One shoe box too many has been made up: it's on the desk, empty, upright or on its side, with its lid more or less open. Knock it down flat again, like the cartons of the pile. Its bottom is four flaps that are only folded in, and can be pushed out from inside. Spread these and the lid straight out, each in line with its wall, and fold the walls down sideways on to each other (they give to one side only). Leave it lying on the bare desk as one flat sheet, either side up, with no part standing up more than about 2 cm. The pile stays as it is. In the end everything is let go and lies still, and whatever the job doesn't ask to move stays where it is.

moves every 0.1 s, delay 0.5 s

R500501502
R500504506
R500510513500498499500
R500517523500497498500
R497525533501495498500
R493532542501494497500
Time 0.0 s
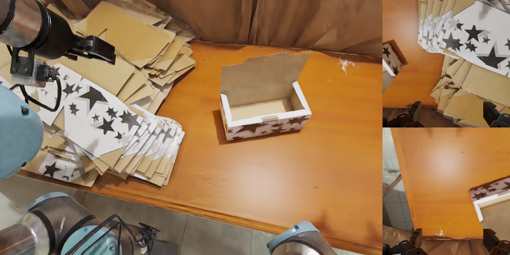C561 R606590304510589545403499525088 L441588345511587547402501522088

R486540551502493497500
R478546558503492496500
R467553564504492496500
R455558567505491496500
R441562567506490496500
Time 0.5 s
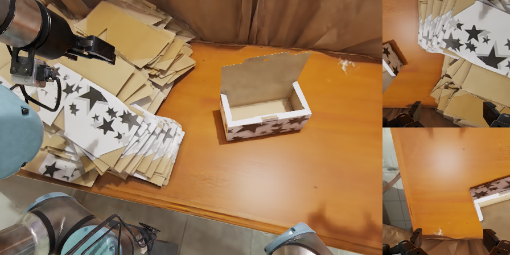C561 R606593309511589545403500523088 L441588345511587547402501522088

R428565564507490497500
R415567558508489497500
R404568549509489498500
R396567538509489499500
R390565526510489500500
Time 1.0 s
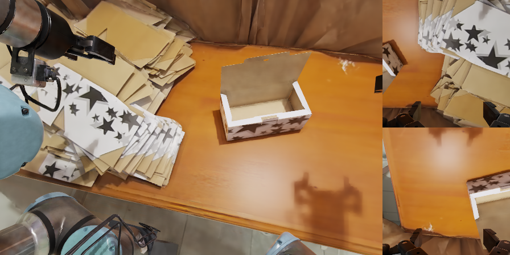C561 R599607327510587549401503515088 L441588345511587547402501522088

R387562514510490501500
R388557502510490502500
R392552491510491503500
R399546482509491504500
R408540476509492504500
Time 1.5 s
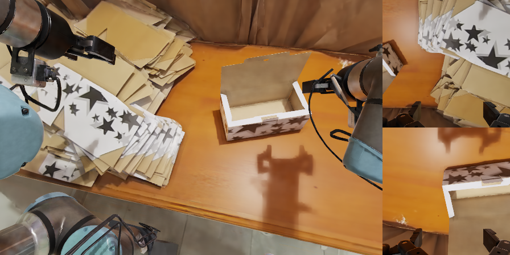C561 R574627344507582557400506504088 L441588345511587547402501522088

R420534473508492505500
R433528473507493504500
R447521476505495504500
R462515481503496503500
R476510487502498502500
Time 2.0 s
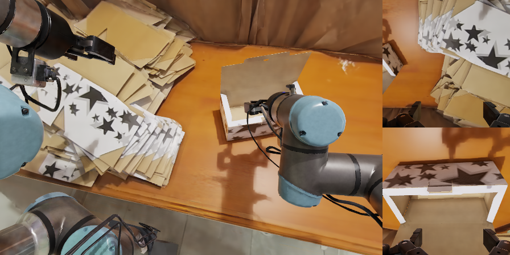C561 R541644346499576565400504494088 L441588345511587547402501522088

R486506492
R493503496
R497502498
hold
hold
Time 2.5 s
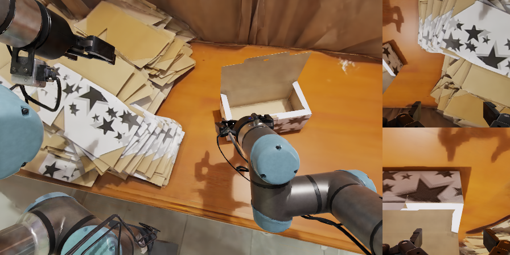C561 R522652339491571570401500488088 L441588345511587547402501522088

hold
hold
hold
R499504504500500500475
R499508509500500500475
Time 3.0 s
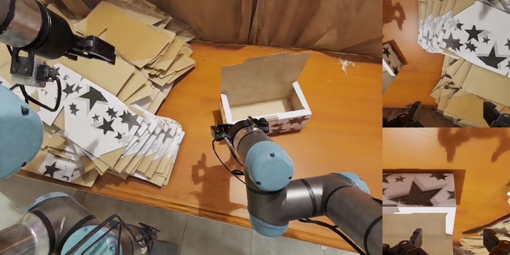C561 R520653337490570570401499487088 L441588345511587547402501522088

R498511513500500500475
R498513517
R498514518500500500485
R498515519
R498515519
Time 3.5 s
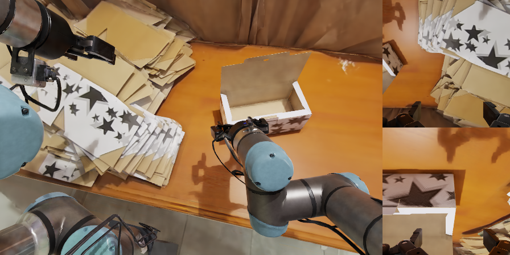C561 R519653337491570570401499487088 L441588345511587547402501522088

R498515519
R498516519500500500492
R498516518500500500492
R498515518500500500492
R498514516
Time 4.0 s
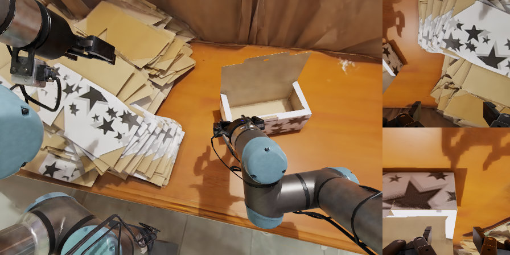C561 R519658342491571570401499487063 L441588345511587547402501522088

R498513515
R499511514
R499510513
R499509512
R499508511
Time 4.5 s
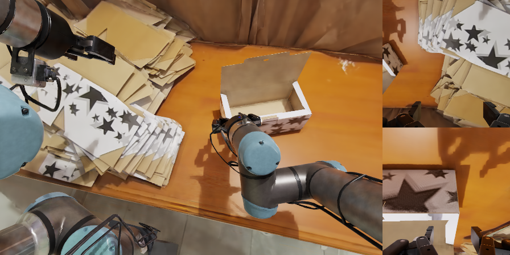C561 R518663347491571570401499487056 L441588345511587547402501522088

R499507510
R499507509
R500506508
R500505507
R500504506
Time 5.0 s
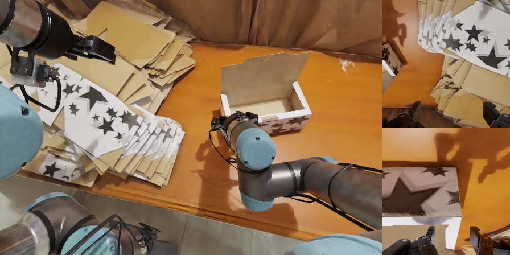C561 R518666351491571570401499487054 L441588345511587547402501522088

R500504506
R500503505
R500503505
R500502504
R500502504
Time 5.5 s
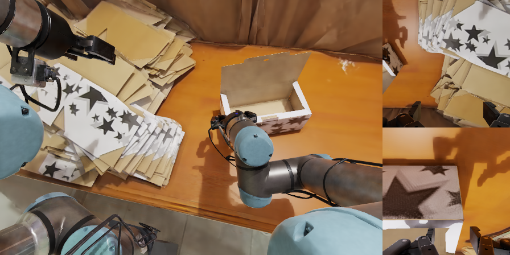C561 R517668353491571570401499487054 L441588345511587547402501522088

R500502504
R500502504
R500502504
R500502504
R500502504
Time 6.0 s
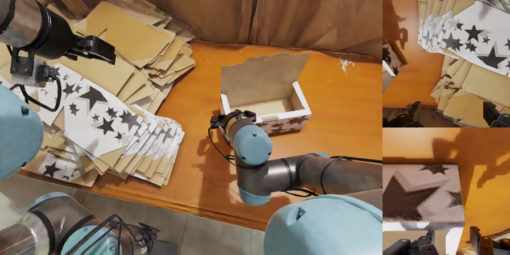C561 R517670354491571570401499487054 L441588345511587547402501522088

R500502505
R500502505
R500502505
R500502504
R500501503501500500460
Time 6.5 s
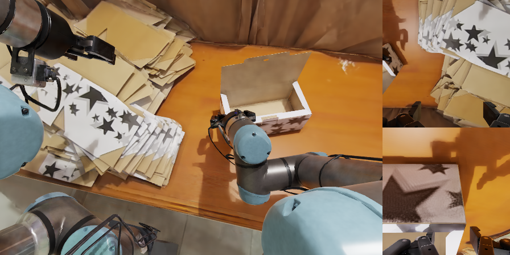C561 R517670355491571570401499487054 L441588345511587547402501522088

R500501502501500500460
R500500502501500500460
hold
R500500501500500500460
R500499501500500500472
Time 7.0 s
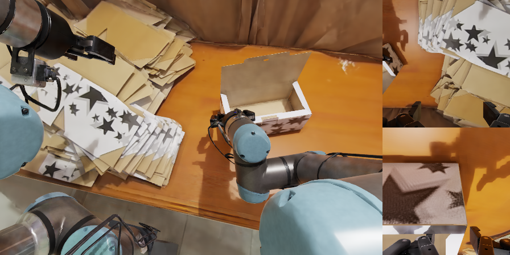C561 R517671356491571570401499487054 L441588345511587547402501522088

R500499500500500500479
R500500500500500500479
R500500500500500500479
hold
hold
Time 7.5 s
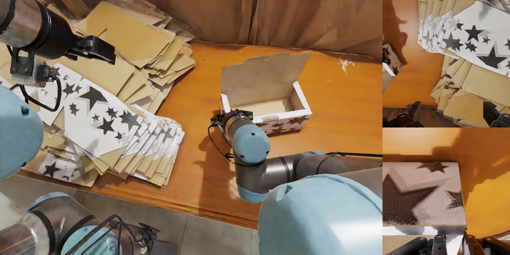C561 R517672356491570571401500487021 L441588345511587547402501522088

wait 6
R500494500
R500488500
R500482500
R500478500
R500476500
R500475500
R500475500
R500475500
R500475500
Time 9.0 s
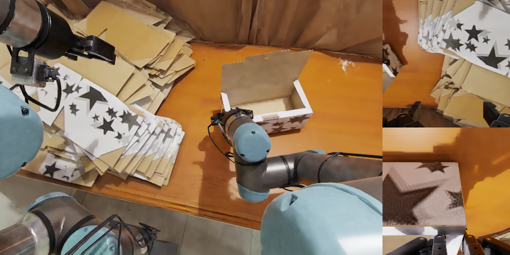C561 R517669357491570571401500487021 L441588345511587547402501522088

R500475500
R500475500
R500475500
R500474500
R500474500
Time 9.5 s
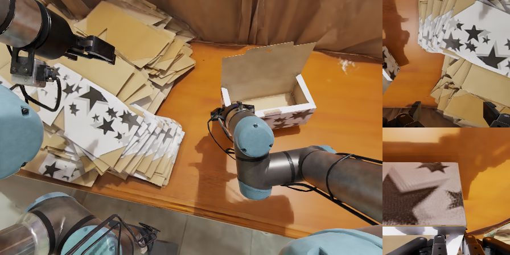C561 R517662357491570571401500487021 L441588345511587547402501522088

R500474500
R500475500
R500475500
R500475500
R500475500
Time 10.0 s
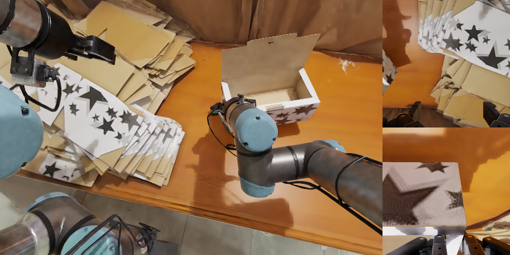C561 R517655357491570571401500487021 L441588345511587547402501522088

R500480500
R500486500
R500492499
R500496500
R500498500
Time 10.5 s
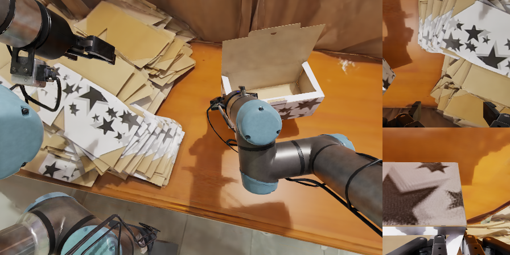C561 R517647357491570571401500487021 L441588345511587547402501522088

hold
hold
hold
hold
hold
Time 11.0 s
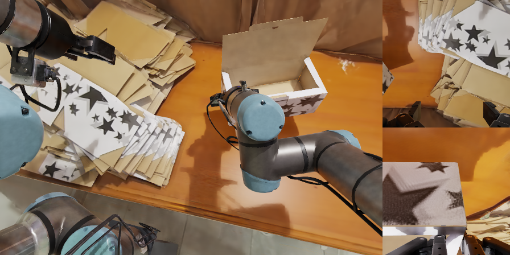C561 R517643356491570571401500487021 L441588345511587547402501522088

R501500500
R503501500499499498490
R507501500498498496490
R511502500497496493490
R516502500497494491490
R521503500496492488490
R525504499495490486490
R529505498494488484490
R533505497492486482490
R537505496491484480490
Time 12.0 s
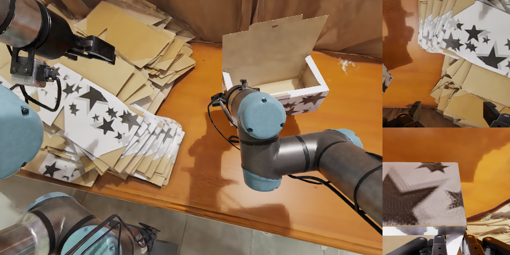C561 R518643357491571570401502486021 L441588345511587547402501522088

R540505494490481479490
R542505492489479478490
R544505489488478478490
R546505487487476478490
R547504484486475479490
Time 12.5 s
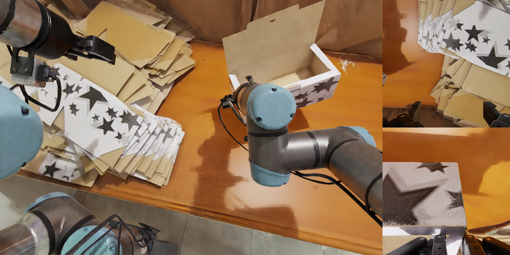C561 R526644356495576565405516475021 L441588345511587547402501522088

R548504481485473480490
R548503478484472481490
R547502476483470482490
R546501473483469483490
R545500470483468485490
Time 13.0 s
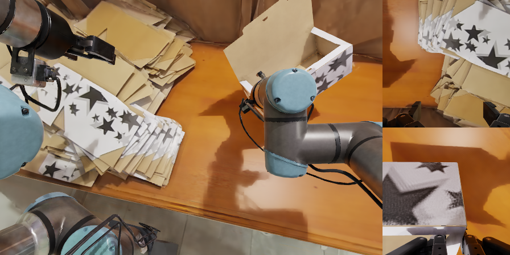C561 R539646353501584555418532452021 L441588345511587547402501522088

R543500468483468486490
R541499466483468488490
R538498465483468490490
R536497463483468492490
R533496462484468494490
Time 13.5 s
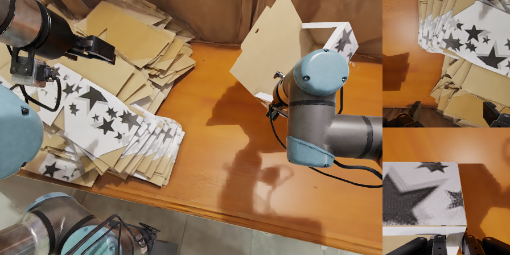C561 R553647347504591541444536426021 L441588345511587547402501522088

R530495462484468495490
R527495462485469497490
R524494463486470498490
R522494464487472500490
R519493466489474501490
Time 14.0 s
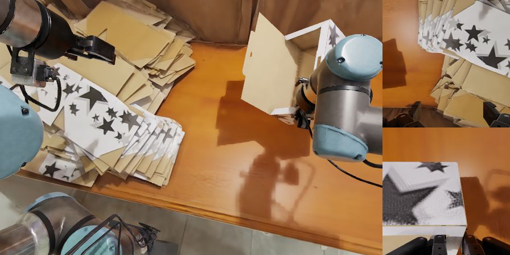C561 R566647337505597525476526406021 L441588345511587547402501522088

R516493467490476502490
R513494470491478502490
R511494473492480502490
R509495476493483502490
R507495480494486502490
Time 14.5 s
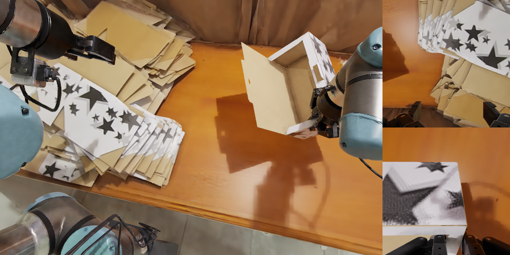C561 R574646325503599511508511401021 L441588345511587547402501522088

R505496484496489502490
R504497488497492502490
R502498493498495501490
R501499496499497501490
R500499498
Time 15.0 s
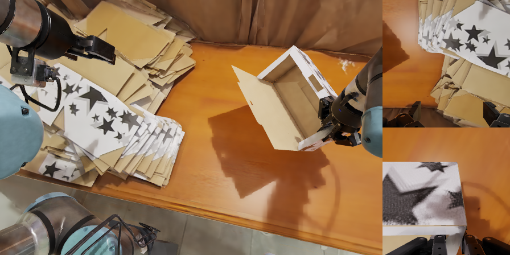C561 R578644317499600502530502405021 L441588345511587547402501522088

hold
hold
hold
hold
hold
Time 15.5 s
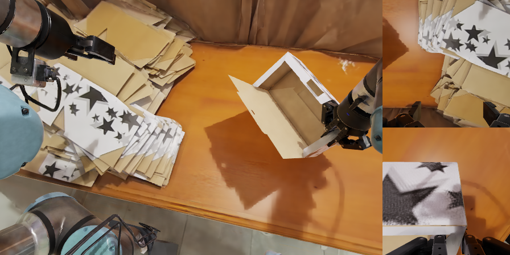C561 R579643313498600499538500407021 L441588345511587547402501522088

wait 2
L502500501500499499500
L505501502500497497500
L509502503499495495500
L513503504499492493500
L517504505498490492500
L521505506498488490500
L525506507498486488500
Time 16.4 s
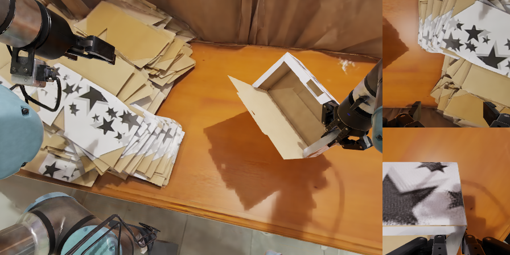C561 R579643313497600498538500408021 L441588345511587547402501522088

L529507508497484486500
L532508508497482484500
L535508508496481482500
L538509508495479481500
L541509507494478480500
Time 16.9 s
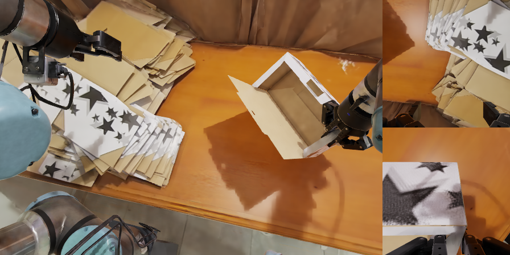C561 R579643313497600498538500408021 L445589346514587547401508513088

L543510506493476479500
L546510505492475478500
L548511504491474477500
L549511503490474476500
L550512502489473476500
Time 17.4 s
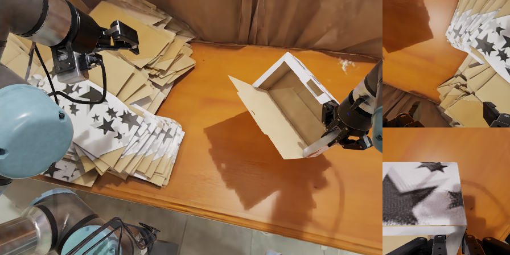C561 R579643313497600499538500408021 L454591348519586547403525494088

L551512500488473475500
L552512498487472475500
L553512496486472475500
L553512495484472475500
L553513493483473475500
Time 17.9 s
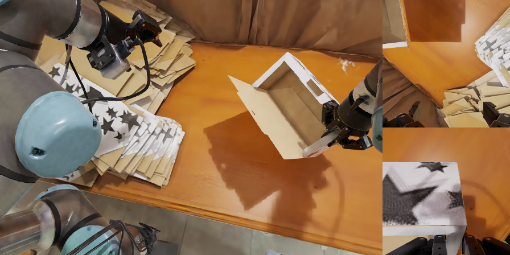C561 R579643313497600499538500408021 L468594350527584546417545467088

L553513491482473475500
L552513490482473476500
L551512488481474477500
L550512487481474477500
L548512485480475478500
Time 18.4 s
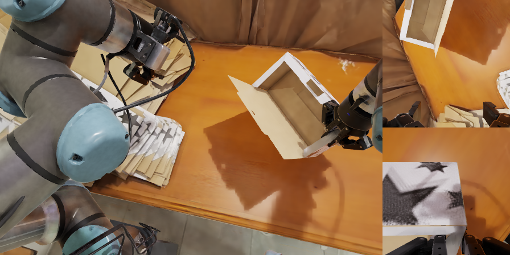C561 R579643313497600499538500408021 L484597349536582544444557440088

L546512484480476479500
L544512483480477480500
L542511483480478481500
L540511483480479482500
L537510483481480484500
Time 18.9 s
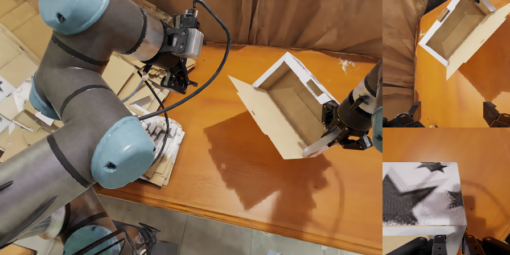C561 R579643313497600499538500408021 L499601346545580540478553418088

L535510483481481485500
L532509483482483486500
L529508484483484488500
L526508485485486489500
L523507486486488490500
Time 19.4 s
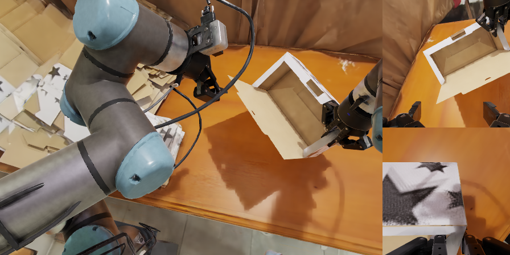C561 R579643313497600499538500408021 L513604341552578535509536407088

L519506487488490492500
L516505489490491493500
L512504491492493495500
L509503494494495496500
L506502496496497498500
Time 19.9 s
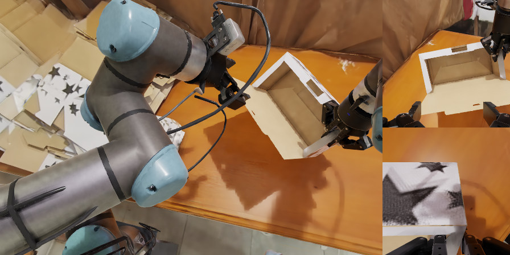C561 R579643313497600499538500408021 L522606336557576530529516406088

L504502498498498499500
L502501499
hold
hold
hold
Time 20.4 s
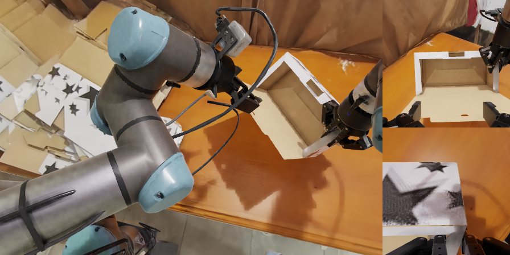C561 R579643313497600498538500408021 L527607333560575528538504408088

hold
L502506501
L504512502
L506517503
L507520504
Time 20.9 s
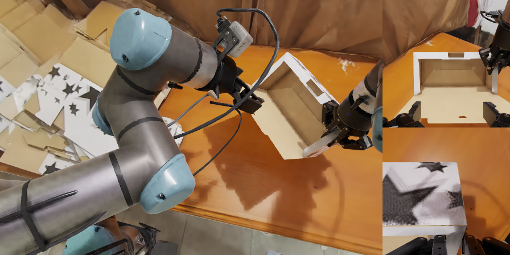C561 R579643313497600498538500408021 L527608332560575528540502408088

L508521505
L509522505
L509522505
L509522505
L508522505
L507523505
L506521504
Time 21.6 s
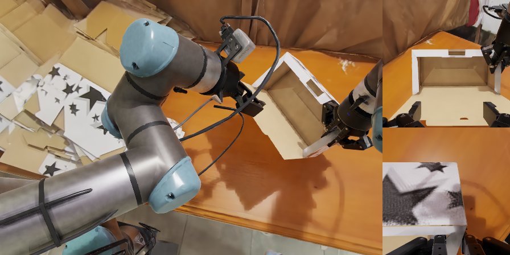C561 R579643313497600498538500408021 L529612333560575528540502408088

L503521503500500499500
L500521501
L497521500501500497500
L494522498502500496500
L493522498502500495500
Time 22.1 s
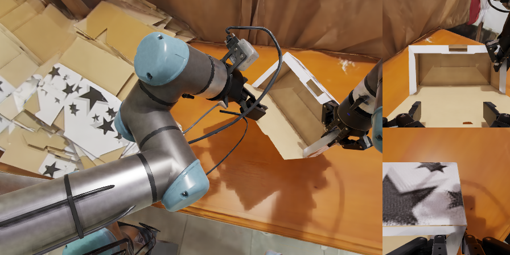C561 R579643313497600498538500408021 L532619335560575528540502408088

L492522497503500495500
L493518498502500496500
L493518498502500495500
L494519498502500495500
L494520498503500494500
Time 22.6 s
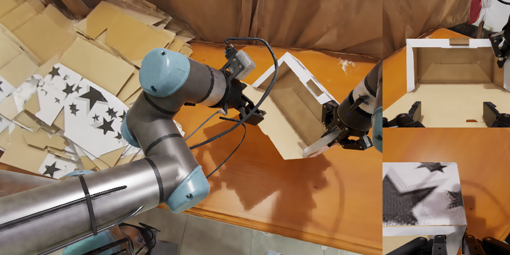C561 R579643313497600498538500408021 L532626335561574529540502408088

L494522498503500493500
L494522498504500493500
L494523498504500492500
L494520498503500493500
L495520499503500494500
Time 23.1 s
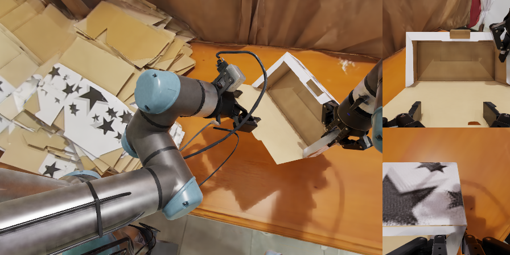C561 R579643313497600498538500408021 L530632335565570530540502408088

L497520499502500495500
L498522500502500495500
L498523500502501496500
L498524500502501496500
L498524500502501496500
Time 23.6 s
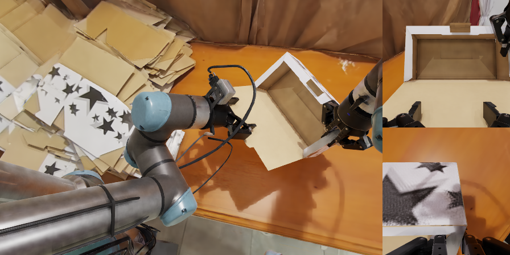C561 R579643313497600498538500408021 L528638334570563533540503409088

L499521500502500496500
L500521501501500497500
L501521501
L502522502
L503523502
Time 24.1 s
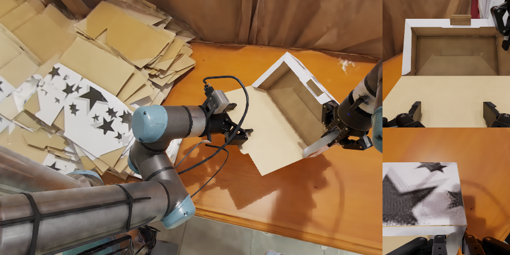C561 R579643313497600498538500408021 L528645334573559534540503409088

L503524502
L504524503
L503519502
L504518503
L505518503
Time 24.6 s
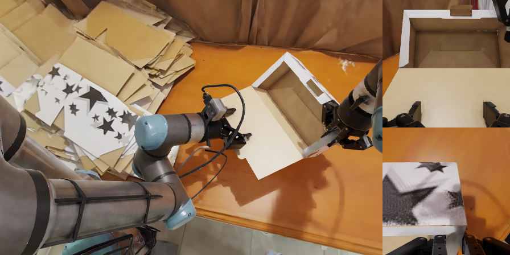C561 R579643313497600498538500408021 L528652334575557535540502409088

L507519504
L508520504
L509521505
L509522505
L507517504
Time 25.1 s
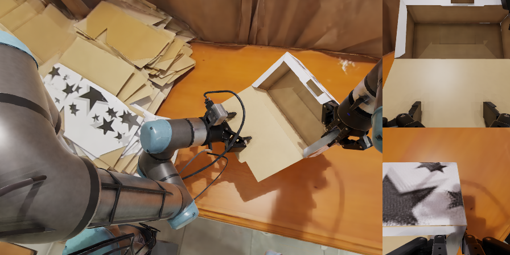C561 R579643313497600498538500408021 L529658335575557535540502409088

L505512503
L504507502
L504498501
L504490501
L505483502
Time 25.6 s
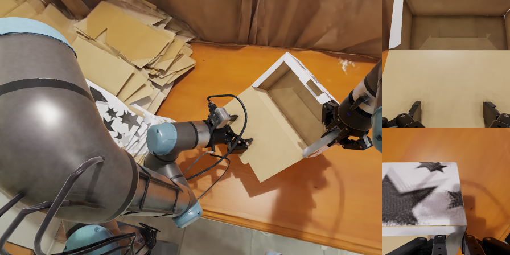C561 R579643313497600498538500408021 L531664336575557534540502409088

L505478502
L506476502
L506475502
L506475502
L506474502
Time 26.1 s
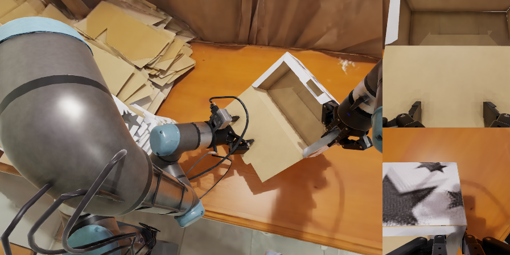C561 R579643313497600498538500408021 L532666336575557534540502409088

L506474502
L506474502
L506474502
L506474503
L507475503
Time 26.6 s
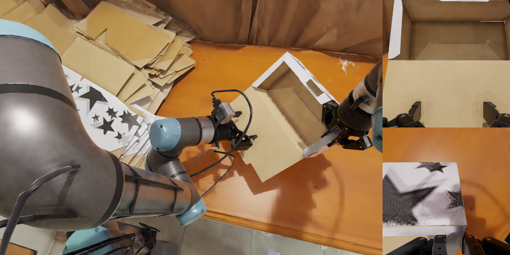C561 R579643313497600498538500408021 L534659337575557534540502409088

L506478502
L507479503
L508479503500500501500
L509478504
L510477504499500502500
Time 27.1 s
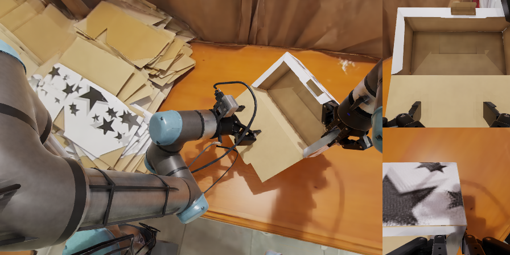C561 R579643313497600498538500408021 L535652337575557534540502409088

L509479504
L510479504499500503500
L511480504499500503500
L513479505499500503500
L514479505499500504500
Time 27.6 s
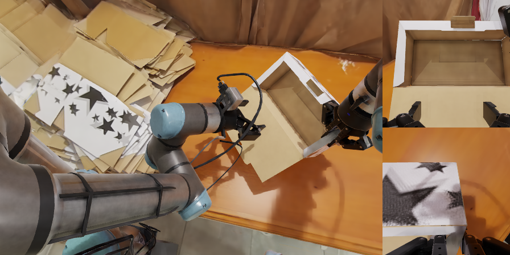C561 R579643313497600498538500408021 L537646338574557534540502409088

L514479506498500504500
L514479506498500504500
L514479506498500504500
L514479506498500504500
L514478506498500503500
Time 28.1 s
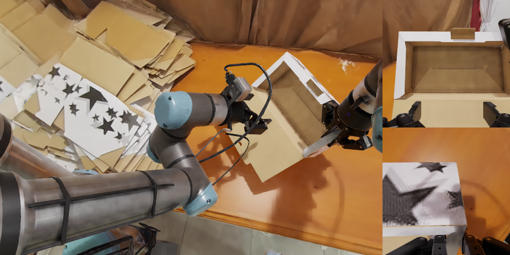C561 R579643313497600498538500408021 L541640339573560534540503409088

L514478506499500503500
L511483504
L507488503
L504492502
L502495501
